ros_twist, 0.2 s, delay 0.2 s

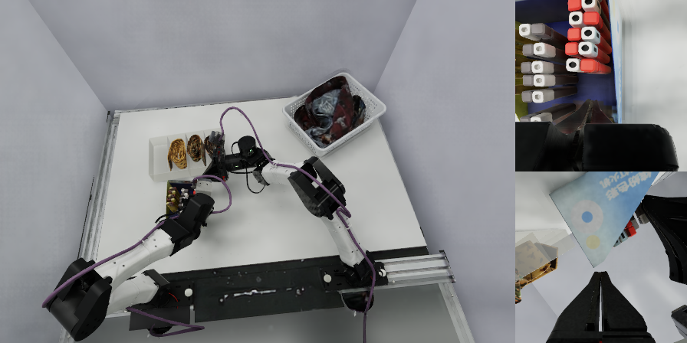R 352 155 114, -3 99 -10, -87 2 49, 0. L 253 188 64, 76 3 -65, -14 -97 -21, 0. Camera -128 -1 987, 48 -3 -87, -9 -100 -2

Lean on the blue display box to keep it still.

right_twist: {linear: {x: -0.006, y: 0.004, z: -0.009}, angular: {x: -0.02, y: 0.02, z: 0.02}}
right_gripper: {position: 0.000}
left_twist: {linear: {x: 0.000, y: 0.000, z: 0.000}, angular: {x: 0.00, y: 0.00, z: 0.00}}
left_gripper: {position: 0.000}
